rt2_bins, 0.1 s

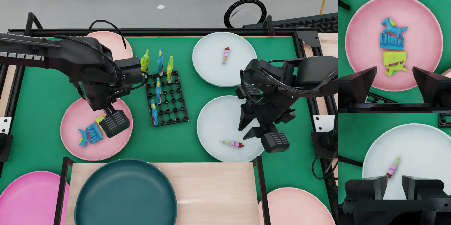R 17 -213 56, -26 38 -89, 95 27 -16, 24. L 66 158 62, -8 8 -99, 82 58 -1, 67. Camera -220 -14 749, 39 -1 -92, -1 -100 0

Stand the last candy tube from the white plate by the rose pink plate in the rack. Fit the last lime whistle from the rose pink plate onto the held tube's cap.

0 127 128 127 127 131 125 177 128 128 127 129 128 129 36
